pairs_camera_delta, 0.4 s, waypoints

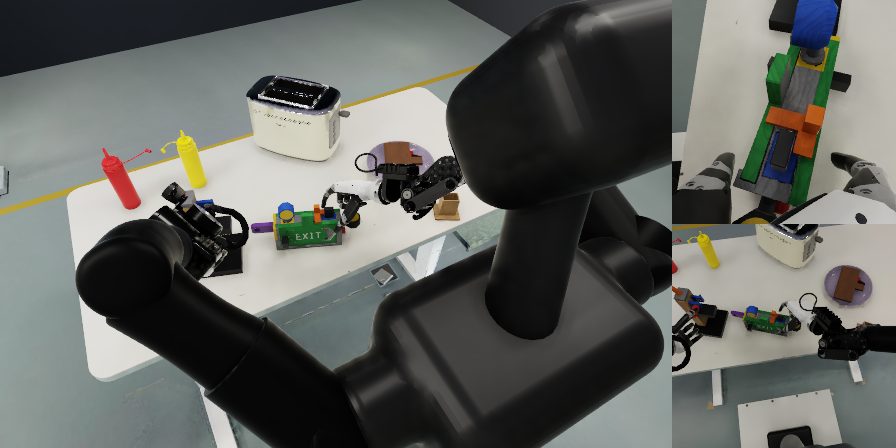R -15 -16 991, -65 66 37, -38 -70 60, 72, tips -21 100 188, -18 186 200, -34 117 152, -55 123 145, -76 129 139. L -267 -2 855, 3 -68 73, -50 62 60, 38, tips 20 126 171, 22 200 183, 30 145 130, 52 150 125, 74 154 119. Camera 811, 0 -66 -75

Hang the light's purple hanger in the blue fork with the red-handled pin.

R: position x=+0 y=+1 z=-1 grip=-63 thumb thumb_x=+0 thumb_y=+6 thumb_z=-1 index index_x=-2 index_y=-8 index_z=+2 | L: position x=+1 y=+0 z=+0 rotation rx=+0.0 ry=+0.4 rz=-0.3 grip=-38 thumb thumb_x=+1 thumb_y=+9 thumb_z=+0 index index_x=+0 index_y=-10 index_z=-1 little little_x=+0 little_y=+0 little_z=+0
